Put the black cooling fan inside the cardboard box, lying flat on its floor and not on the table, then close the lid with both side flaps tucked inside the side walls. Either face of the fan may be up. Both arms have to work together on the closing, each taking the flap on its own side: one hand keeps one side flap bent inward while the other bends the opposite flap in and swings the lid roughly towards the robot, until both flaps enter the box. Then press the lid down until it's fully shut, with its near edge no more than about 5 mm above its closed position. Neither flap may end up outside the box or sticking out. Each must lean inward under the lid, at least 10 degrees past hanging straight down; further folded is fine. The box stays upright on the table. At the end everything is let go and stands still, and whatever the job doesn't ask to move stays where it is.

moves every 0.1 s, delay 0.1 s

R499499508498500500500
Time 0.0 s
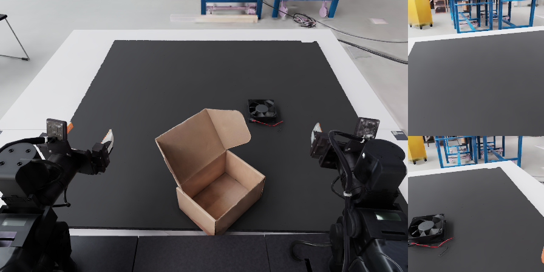C544 R572606366512508599599509487090 L433602364521501598598505479090

R497498516496500500500
R495504527491500500488
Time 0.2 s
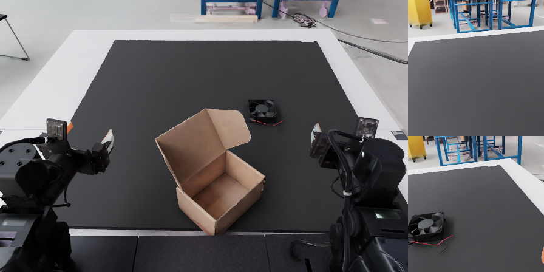C544 R572608367512512599599509487090 L433602364521501598598505479090

R492498534490500500488
R495484531497501500494
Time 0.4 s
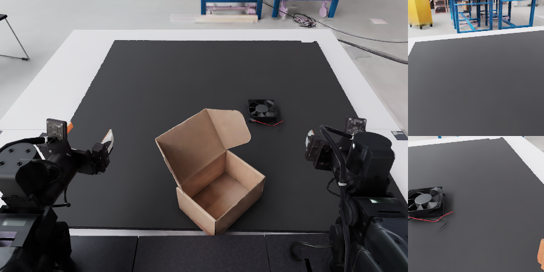C544 R570616371510526596599507487082 L433602364521501598598505479090

R495479535499501500492
R493483537497500501492
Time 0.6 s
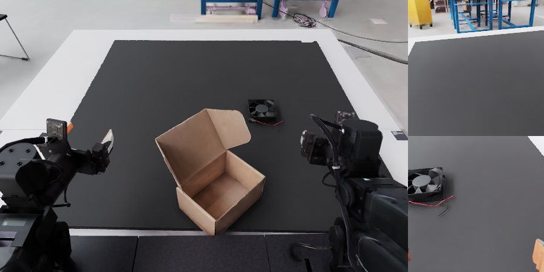C544 R569618375510535593599505488077 L433602364521501598598505479090

R492485535496499501495
R491496536491499501491
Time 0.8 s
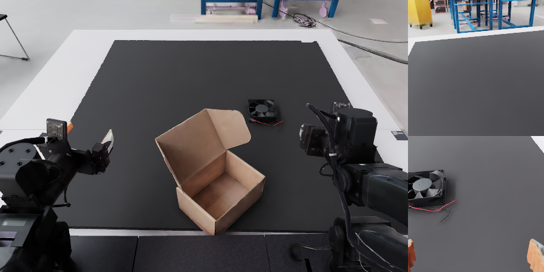C544 R568617379509538592599505488072 L433602364521501598598505479090

R490501536488499501491
R491500532489500501495
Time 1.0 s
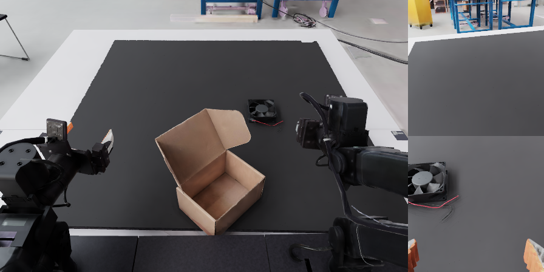C544 R566619386508546588599504489066 L433602364521501598598505479090

R491506532486500501491
R490512531483499501491
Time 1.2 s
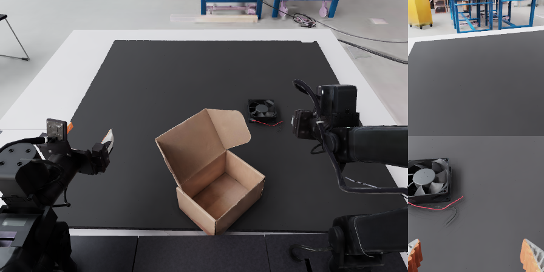C544 R565620391507553585599504490061 L433602364521501598598505479090

R491512526484499501495
R490514526483499501491
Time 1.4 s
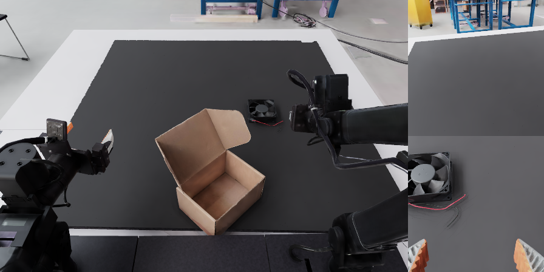C544 R564622397507560580599503490055 L433602364521501598598505479090

R488516526480498501492
R488514523483498501500
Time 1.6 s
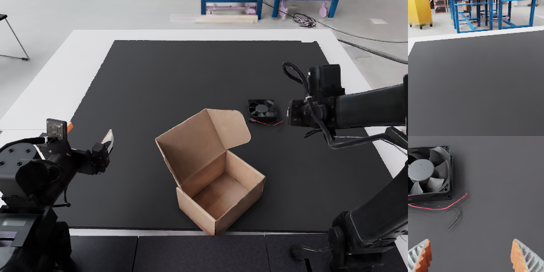C544 R563624401506566575599502490049 L433602364521501598598505479090

R487516523481498501491
R486520522477498502491
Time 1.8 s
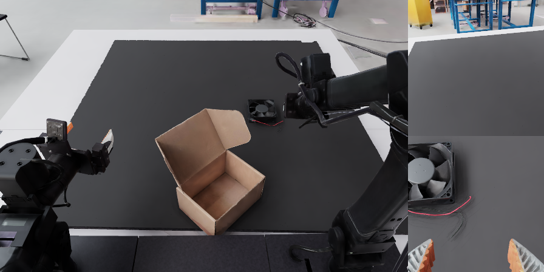C544 R562625406506571570600501491047 L433602364521501598598505479090

R488517519480498502495
R487518519479498502491
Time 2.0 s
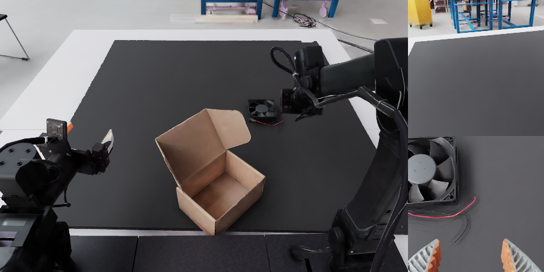C544 R560628413505578562600500492039 L433602364521501598598505479090

R486520517476498501492
R487516516480498501495
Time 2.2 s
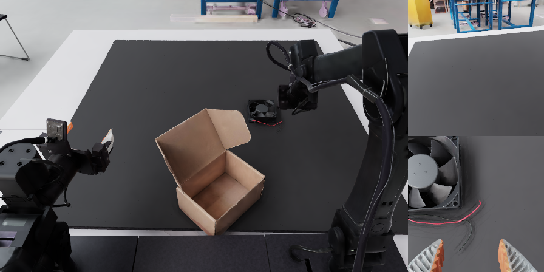C544 R559630417505583555600500492033 L433602364521501598598505479090

R487517515480498501491
R489517508480498501492
